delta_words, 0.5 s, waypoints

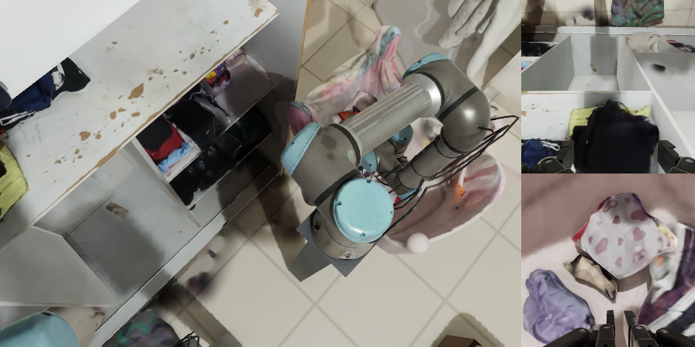R 496 1596 529, 10 99 -7, -99 10 5, 13. L -471 609 43, -34 89 30, -69 -2 -72, 88. Camera 907, 0 95 30, 100 0 0

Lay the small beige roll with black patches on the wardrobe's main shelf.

R right 26 down 16 near 30 tipnear 11 ccw 43 tipright 1 close 1 L open 1
